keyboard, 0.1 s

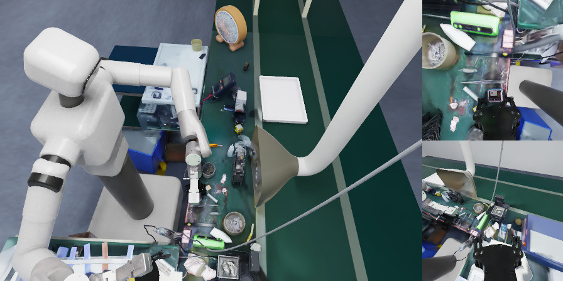R -124 826 104, 77 58 25, 31 0 -95, 70. L -66 1081 435, 1 95 -31, -100 -1 -6, 43. Camera 1099, 0 83 56, 100 0 0

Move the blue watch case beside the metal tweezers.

L> f1 x11
